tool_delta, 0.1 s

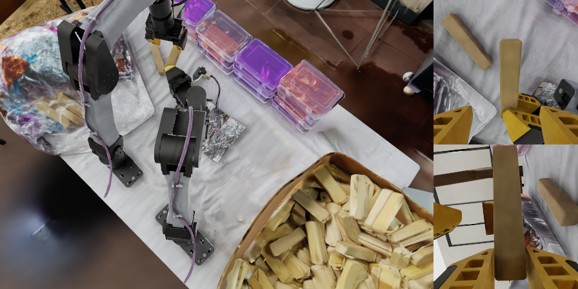R -154 792 460, -58 4 82, -3 100 -6, 24. L -147 724 516, -1 100 -1, 97 1 -25, 56. Camera 893, 0 96 26, 100 0 0

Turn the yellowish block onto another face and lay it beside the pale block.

R500491499502500497488 L500502498500501502499
